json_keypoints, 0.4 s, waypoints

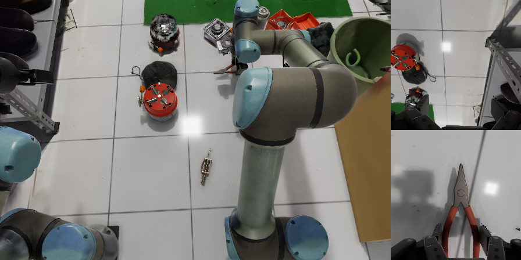R 663 -208 35, 0 -1 -100, 98 21 0, 54. L 377 360 421, 47 -2 -88, 1 100 -2, 88. Camera -27 -30 1024, 39 0 -92, -4 -100 -1
{"right": {"points": [663.1, -207.1, 154.9, 627.1, -215.6, 34.9, 699.4, -199.9, 34.9]}, "left": {"points": [320.7, 362.3, 526.3, 377.9, 413.4, 419.5, 376.8, 305.8, 421.7]}}

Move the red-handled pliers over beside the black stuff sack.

{"right": {"points": [676.6, -279.3, 202.6, 660.7, -283.5, 82.6, 693.6, -276.3, 82.7]}}
